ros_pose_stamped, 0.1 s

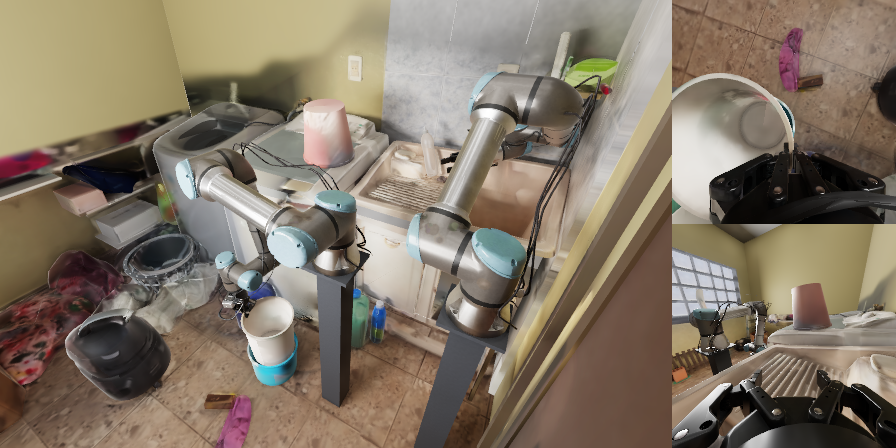R 589 51 920, -47 83 -29, 88 48 -4, 88. L -69 616 367, 5 -6 -100, -37 92 -8, 7. Camera -656 -177 1442, 71 42 -56, 51 -86 0
right_pose: {position: {x: 0.5885, y: 0.0513, z: 0.9202}, orientation: {x: -0.419, y: -0.686, z: -0.290, w: 0.519}}
right_gripper: {position: 0.0876}
left_pose: {position: {x: -0.0695, y: 0.6163, z: 0.3669}, orientation: {x: -0.191, y: 0.981, z: -0.036, w: 0.017}}
left_gripper: {position: 0.0070}

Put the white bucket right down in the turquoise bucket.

right_pose: {position: {x: 0.5885, y: 0.0512, z: 0.9201}, orientation: {x: -0.418, y: -0.686, z: -0.291, w: 0.519}}
left_pose: {position: {x: -0.0676, y: 0.6185, z: 0.3439}, orientation: {x: -0.192, y: 0.981, z: -0.035, w: 0.018}}
left_gripper: {position: 0.0000}
